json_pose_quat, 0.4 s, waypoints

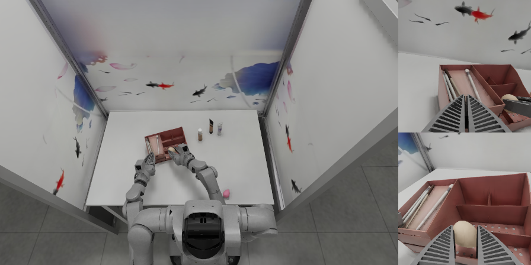R 506 199 87, 64 55 -53, 52 -82 -23, 37. L 462 318 119, 92 -8 -37, -3 -99 14, 2. Camera -183 -6 1360, 54 2 -84, 0 -100 -3
{"right": {"position": [0.506, 0.199, 0.087], "rotation": [0.228, -0.855, -0.192, -0.425], "gripper": 0.037}, "left": {"position": [0.462, 0.318, 0.119], "rotation": [0.068, 0.828, 0.027, 0.556], "gripper": 0.002}}

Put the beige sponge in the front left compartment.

{"right": {"position": [0.506, 0.206, 0.062], "rotation": [0.225, -0.864, -0.196, -0.406], "gripper": 0.032}, "left": {"position": [0.462, 0.317, 0.119]}}
